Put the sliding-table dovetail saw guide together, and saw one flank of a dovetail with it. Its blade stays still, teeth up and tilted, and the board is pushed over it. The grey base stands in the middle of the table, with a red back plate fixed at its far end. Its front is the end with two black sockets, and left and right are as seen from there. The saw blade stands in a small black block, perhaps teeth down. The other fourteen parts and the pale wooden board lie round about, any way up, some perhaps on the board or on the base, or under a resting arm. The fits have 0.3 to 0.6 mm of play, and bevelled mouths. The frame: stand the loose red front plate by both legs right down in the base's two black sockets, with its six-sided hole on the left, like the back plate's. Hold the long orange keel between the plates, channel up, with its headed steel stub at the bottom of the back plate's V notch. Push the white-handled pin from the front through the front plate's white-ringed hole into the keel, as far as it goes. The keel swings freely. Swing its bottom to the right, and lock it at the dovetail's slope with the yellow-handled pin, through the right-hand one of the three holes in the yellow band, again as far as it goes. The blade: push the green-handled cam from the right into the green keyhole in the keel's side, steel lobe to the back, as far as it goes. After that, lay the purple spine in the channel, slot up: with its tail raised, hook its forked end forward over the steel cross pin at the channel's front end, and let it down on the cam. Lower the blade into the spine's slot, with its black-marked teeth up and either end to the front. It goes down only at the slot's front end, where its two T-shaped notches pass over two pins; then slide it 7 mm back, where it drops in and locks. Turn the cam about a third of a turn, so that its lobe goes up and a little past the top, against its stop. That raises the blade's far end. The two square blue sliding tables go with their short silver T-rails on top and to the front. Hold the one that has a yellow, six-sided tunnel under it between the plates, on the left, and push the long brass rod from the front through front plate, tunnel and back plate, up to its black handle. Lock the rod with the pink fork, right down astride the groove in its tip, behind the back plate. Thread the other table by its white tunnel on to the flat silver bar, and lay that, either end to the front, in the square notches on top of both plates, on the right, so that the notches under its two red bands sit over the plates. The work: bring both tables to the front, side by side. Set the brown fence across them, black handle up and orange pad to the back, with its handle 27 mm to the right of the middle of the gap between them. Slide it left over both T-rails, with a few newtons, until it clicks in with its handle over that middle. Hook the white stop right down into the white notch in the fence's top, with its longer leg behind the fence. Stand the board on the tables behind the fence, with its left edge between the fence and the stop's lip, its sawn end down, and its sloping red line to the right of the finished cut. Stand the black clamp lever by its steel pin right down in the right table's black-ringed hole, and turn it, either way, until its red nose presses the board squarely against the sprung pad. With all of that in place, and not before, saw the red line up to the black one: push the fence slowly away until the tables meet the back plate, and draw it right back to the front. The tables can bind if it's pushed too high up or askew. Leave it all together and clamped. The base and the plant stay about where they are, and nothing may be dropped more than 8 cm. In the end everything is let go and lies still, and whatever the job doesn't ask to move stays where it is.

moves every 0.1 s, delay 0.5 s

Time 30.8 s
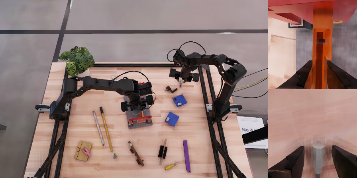C564 R580756387500600499597500477031 L511740331528594479405525484015

R500500500500500500489
hold
hold
R500496500
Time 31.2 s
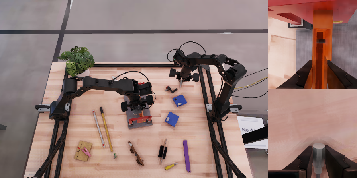C564 R580756387500600499597500477012 L511740331528594479405525484015

R500492500
R500483500
R500476500
R503470495
R506468490
R513460478501498500490
R519454468501497501490
R510459464505483502490
